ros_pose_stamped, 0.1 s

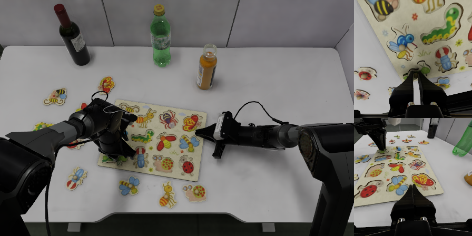R 359 -77 17, 23 85 -46, 97 -26 0, 0. L 281 176 25, -12 7 -99, -42 -91 -1, 11. Camera 9 -3 847, 44 0 -90, 1 -100 1
right_pose: {position: {x: 0.3593, y: -0.0768, z: 0.0173}, orientation: {x: -0.680, y: -0.519, z: -0.410, w: 0.316}}
right_gripper: {position: 0.0000}
left_pose: {position: {x: 0.2814, y: 0.1756, z: 0.0248}, orientation: {x: -0.974, y: 0.215, z: 0.066, w: 0.021}}
left_gripper: {position: 0.0111}

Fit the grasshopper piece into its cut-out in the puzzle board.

right_pose: {position: {x: 0.3587, y: -0.0814, z: 0.0096}, orientation: {x: -0.689, y: -0.519, z: -0.400, w: 0.308}}
left_pose: {position: {x: 0.2831, y: 0.1752, z: 0.0257}, orientation: {x: -0.975, y: 0.213, z: 0.064, w: 0.020}}
left_gripper: {position: 0.0000}
